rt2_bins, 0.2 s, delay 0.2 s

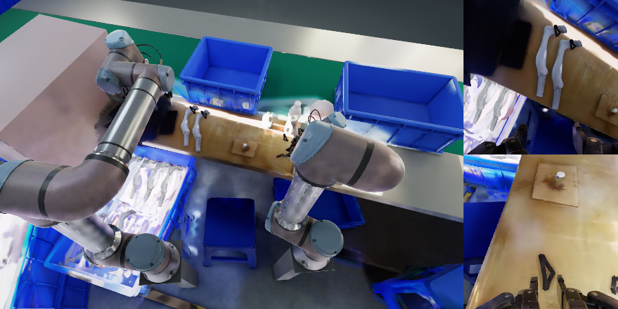R 453 -299 49, 12 44 -89, 98 -18 5, 24. L 553 266 323, 2 -20 -98, 12 -97 20, 56. Camera -180 22 1066, 53 -3 -85, -7 -100 -1

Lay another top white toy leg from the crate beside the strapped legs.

0 128 127 127 138 127 126 185 128 128 128 128 128 128 92
